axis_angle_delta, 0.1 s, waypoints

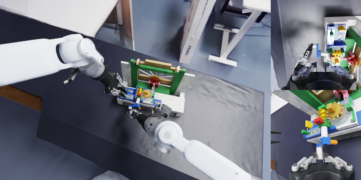R 450 66 112, 37 61 -70, 6 -77 -64, 16. L 476 91 227, 5 -49 -87, 100 9 1, 18. Camera 198 -45 898, 42 14 -90, 31 -95 0

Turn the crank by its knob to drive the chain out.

right position: 0.0 0.3 2.1; rotation: 0.39 -0.89 0.25 0.8; gripper: 0.4
left position: 0.1 0.0 0.0; rotation: 0.96 -0.02 0.27 0.1; gripper: 1.7
